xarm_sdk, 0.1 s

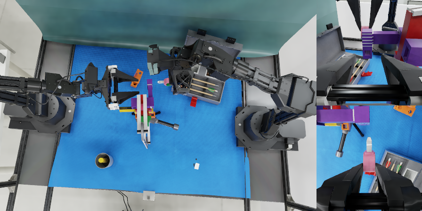R 87 -52 319, -6 28 -96, 99 14 -3, 16. L 59 69 309, 15 -99 -2, -99 -15 4, 39. Camera -195 -21 1047, 25 1 -97, 8 -100 1
right.set_servo_cartesian([87.1, -51.6, 319.4, -178.5, -16.5, 97.3])
right.set_gripper_position(204)
left.set_servo_cartesian([58.7, 69.2, 309.1, 112.4, -87.7, -13.9])
left.set_gripper_position(502)

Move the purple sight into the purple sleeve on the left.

right.set_servo_cartesian([80.4, -48.3, 309.2, -177.2, -14.9, 98.0])
right.set_gripper_position(0)
left.set_servo_cartesian([59.8, 69.6, 300.9, 123.7, -86.7, -24.7])
left.set_gripper_position(517)
